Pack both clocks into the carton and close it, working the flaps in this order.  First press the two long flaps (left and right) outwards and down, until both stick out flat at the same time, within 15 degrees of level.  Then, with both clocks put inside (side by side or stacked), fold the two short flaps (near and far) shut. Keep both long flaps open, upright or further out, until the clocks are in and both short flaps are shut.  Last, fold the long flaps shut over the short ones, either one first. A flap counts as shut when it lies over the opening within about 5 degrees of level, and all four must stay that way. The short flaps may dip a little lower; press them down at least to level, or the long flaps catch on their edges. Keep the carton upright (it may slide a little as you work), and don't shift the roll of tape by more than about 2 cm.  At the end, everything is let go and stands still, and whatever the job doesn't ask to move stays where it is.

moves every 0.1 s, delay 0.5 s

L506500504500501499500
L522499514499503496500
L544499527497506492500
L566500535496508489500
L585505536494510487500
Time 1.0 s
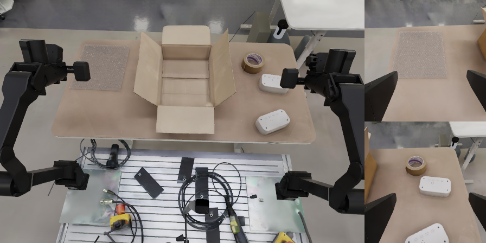C564 R602656371502564577600501496086 L398656379502564576600501496086

L597510530493510487500
L602515522492509488500
L595517511492508490500
L578516503494507493500
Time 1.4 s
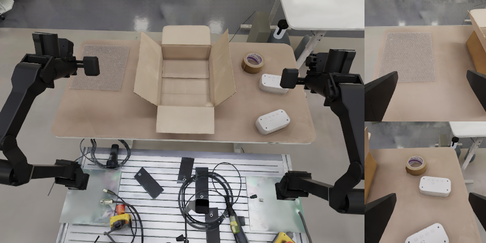C564 R602656371502564577600501496086 L411656386512566574599494490086

L548510500496504496500
L520504500
L503499501
hold
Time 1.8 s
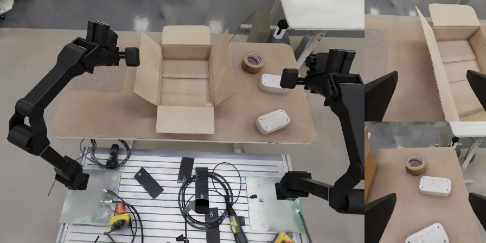C564 R602656371502564577600501496086 L450662395532571563595476479086

hold
hold
R496499503500499501500
R484498512499497503500
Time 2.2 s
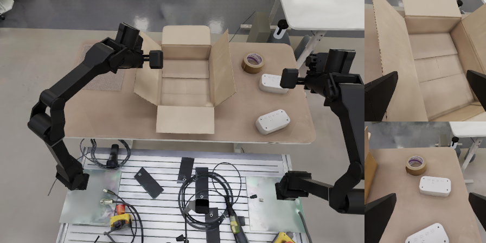C564 R602656371502564577600501496086 L467666395538573557593471476086

R467496522498495505500
R449495531497493508500
R434498534495491509500
R421502533494490510500
R411507529493489510500
R407511522493490509500
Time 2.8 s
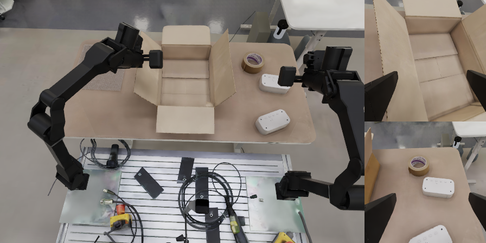C564 R598656375499565576600504499086 L467666395538573558593471476086

R411514513493491507500
R420515505494492506500
R438513500495494505500
R462509498497497503500
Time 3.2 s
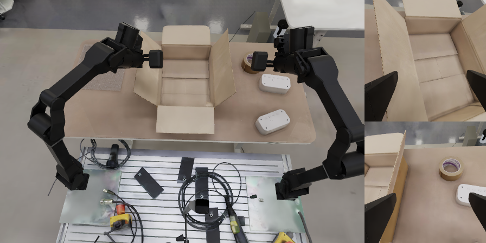C564 R571656389481569570598516510086 L467666395538573558593471476086

R485503499
R497500500
hold
hold
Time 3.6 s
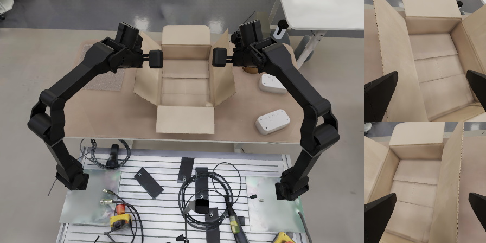C564 R538663394467572561594527520086 L467666395538572558593471476086

hold
R500505500 L501505500
R498510499499500499500 L504511500
R498514499 L506515500498500500500
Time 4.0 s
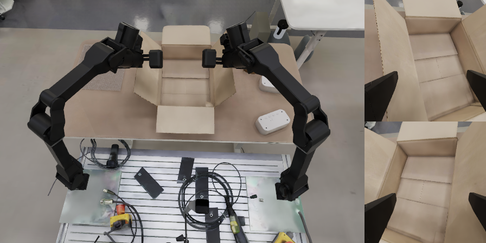C564 R531665394464573559593529521086 L467666395538572558593471476086

R497513500 L506514500
R498515500498499499500 L504514500498500501500
R500513499 L503514501
R503511499 L501513501499499501500
R505512500499500499500 L499514500498499501500
R507510500498500499500 L496513500
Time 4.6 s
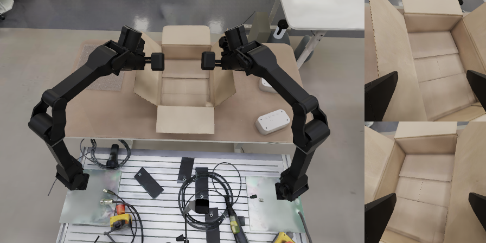C564 R530669394465574558594529520086 L468669395537573557593471476086

R509510500 L493512500498500501500
R510509500498500499500 L491512501
R510510500 L492511500498501501500
R510509500 L491511500
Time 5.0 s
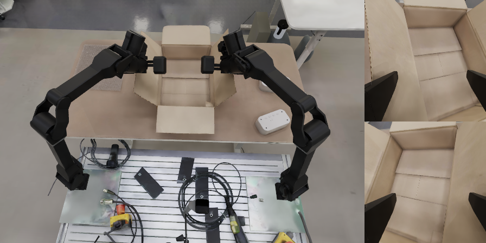C564 R531674394466575557594528520086 L469675395536574556593472477086

R511510501 L491511499
R510510501 L492513499
R509510500 L492513500
R509510500 L493513500
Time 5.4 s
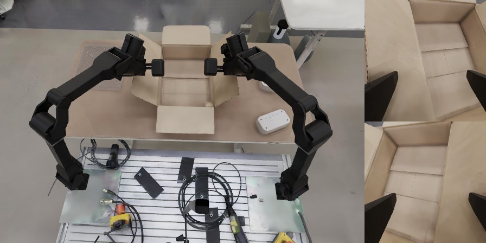C564 R535678394467577555594528519086 L466680395535576555594472479086

R508510500 L494512500
R507512500 L495514500
R507513500 L496513500
R506512500 L496514500
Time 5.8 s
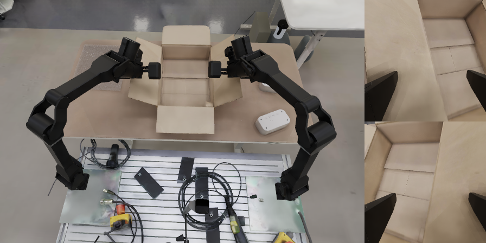C564 R539682394467577555594528518086 L462684395535577554594473479086

R506513500 L497514500
R504513500 L498514500
R504513500 L498514500
R502512500 L499515500
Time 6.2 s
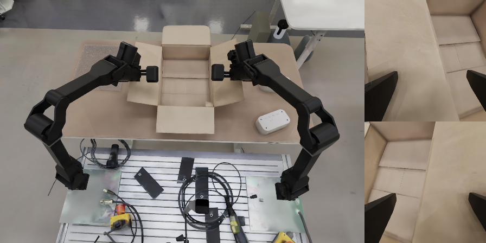C564 R542686394467577555594528518086 L460689395535577554594473479086

R502515500 L500516500
R502514500 L501510500
R502515500 L500504500
R501509500 L500496499497497505500
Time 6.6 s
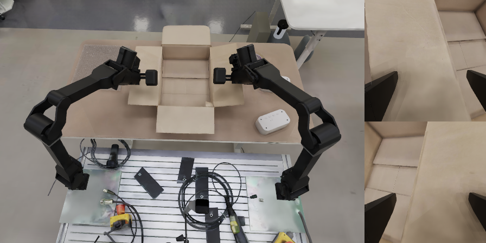C564 R544691394467577555594528519086 L458695395535577554594472479086

R500503499 L499492499494494509500
R500495499498506499500 L500488499492493511500
R500490499496512498500 L499489500492493510500
R500485500496516498500 L499489499492493510500
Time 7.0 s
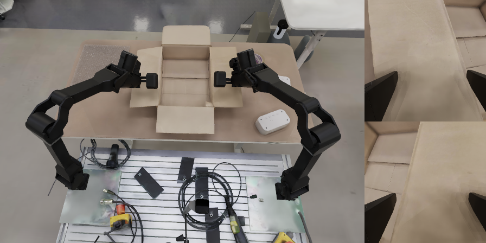C564 R545696394467577555594528519086 L458699395535577554594472479086

R502488500495517499500 L499488499493493511500
R501489500496513499500 L500493499496496507500
R500492499497510499500 L500498500
R500493500498508499500
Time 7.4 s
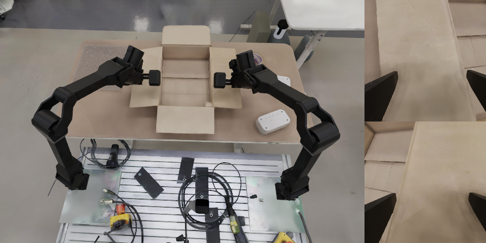C564 R545697394470578555595527514086 L458696395522584549598482487086

R500494500498507499500
R500495500498507500500
R500496500498506500500
R501495500498506499500
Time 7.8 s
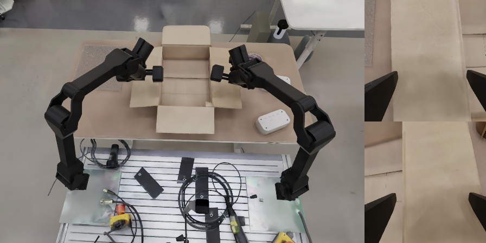C564 R546692394483582555597525493086 L457692395507589545600494495086

R500494500499506499500
R500495500499506500500
R500496500499504500500
R500496500499504500500
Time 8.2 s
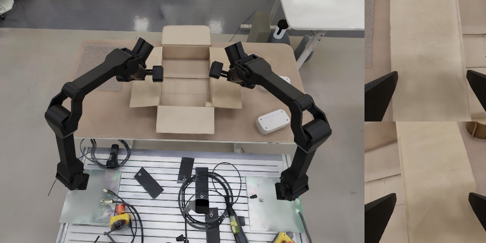C564 R546689394490583555596524483086 L457692395508589544600494495086

R501496499498505499500
R500496499498506499500
R500496500498506499500
R501496500499506500500
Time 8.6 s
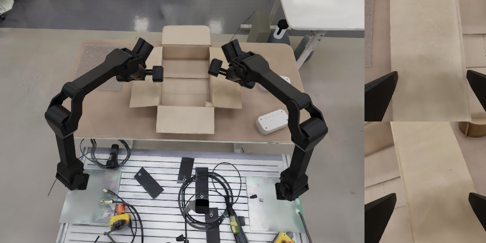C564 R546688394495584554594522475086 L457693395508589544600494495086

R501496499499505500500
R500498500
hold
hold
